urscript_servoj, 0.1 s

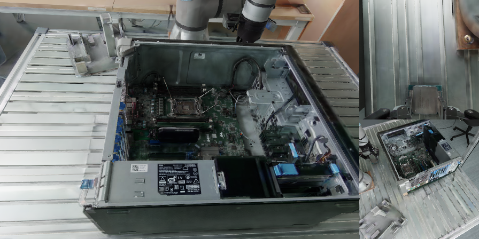R joints 100 -128 161 -123 -91 -75, 138 158 22, 0 0 -100, -100 6 0, 38. Camera 753 -122 494, -62 10 -78, 6 99 8
servoj([1.7518, -2.2374, 2.8173, -2.1468, -1.5911, -1.3031])
rq_move(138)

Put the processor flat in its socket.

servoj([1.7749, -2.2347, 2.8144, -2.1495, -1.5900, -1.2800])
rq_move(157)
